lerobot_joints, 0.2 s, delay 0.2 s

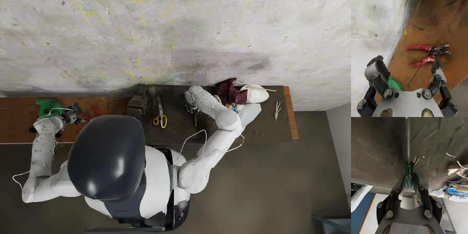R joints 10 -48 -38 -79 11 6 63, 414 -312 71, -11 -7 -99, 49 -87 1, 23. L joints 110 -37 -114 -99 83 -53 -7, 385 453 163, 59 -34 -73, -77 -49 -40, 111. Camera 75 -176 1242, 24 0 -97, -1 -100 0
{"right_j1.pos": 10.2, "right_j2.pos": -47.6, "right_j3.pos": -37.8, "right_j4.pos": -79.2, "right_j5.pos": 10.5, "right_j6.pos": 5.8, "right_j7.pos": 63.3, "right_grip.pos": 19, "left_j1.pos": 109.9, "left_j2.pos": -37.4, "left_j3.pos": -113.8, "left_j4.pos": -98.9, "left_j5.pos": 82.6, "left_j6.pos": -52.8, "left_j7.pos": -7.2, "left_grip.pos": 92}

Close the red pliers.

{"right_j1.pos": 7.1, "right_j2.pos": -45.8, "right_j3.pos": -35.3, "right_j4.pos": -82.5, "right_j5.pos": 19.2, "right_j6.pos": 22.3, "right_j7.pos": 63.4, "right_grip.pos": 0, "left_j1.pos": 103.3, "left_j2.pos": -22.2, "left_j3.pos": -96.6, "left_j4.pos": -95.4, "left_j5.pos": 89.5, "left_j6.pos": -50.5, "left_j7.pos": -0.2, "left_grip.pos": 92}
